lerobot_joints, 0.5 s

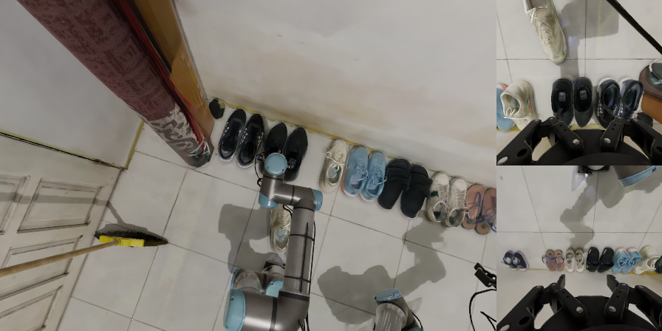R joints 45 -127 111 -96 -70 -42, 373 -360 423, 49 -1 -87, -1 100 -2, 88. L joints 97 -87 102 -118 -92 7, 534 494 246, 21 0 -98, 0 100 0, 87. Camera 303 536 1481, 14 5 -99, 32 -95 0
{"right_j1.pos": 44.6, "right_j2.pos": -127.4, "right_j3.pos": 111.1, "right_j4.pos": -95.6, "right_j5.pos": -70.2, "right_j6.pos": -42.0, "right_grip.pos": 100, "left_j1.pos": 96.7, "left_j2.pos": -86.6, "left_j3.pos": 102.4, "left_j4.pos": -117.7, "left_j5.pos": -91.6, "left_j6.pos": 7.2, "left_grip.pos": 100}

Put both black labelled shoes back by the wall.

{"right_j1.pos": 44.6, "right_j2.pos": -127.4, "right_j3.pos": 111.1, "right_j4.pos": -95.6, "right_j5.pos": -70.2, "right_j6.pos": -42.0, "right_grip.pos": 100, "left_j1.pos": 101.1, "left_j2.pos": -95.9, "left_j3.pos": 106.4, "left_j4.pos": -120.2, "left_j5.pos": -93.9, "left_j6.pos": 11.0, "left_grip.pos": 100}
